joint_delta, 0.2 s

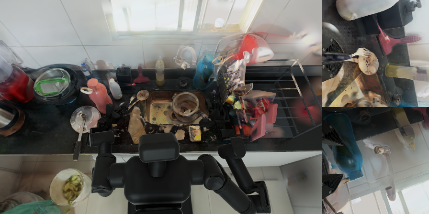R joints 41 -41 -32 -152 21 21 18, 447 -315 268, 98 17 -10, 15 -32 94, 56. L joints 5 13 10 -137 -12 61 -51, 475 221 72, 75 -46 -48, -52 -86 1, 15. Camera -101 -14 1185, 46 -1 -89, -2 -100 0

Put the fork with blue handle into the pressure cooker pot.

R500500500500500500500501 L453527504481479548426485
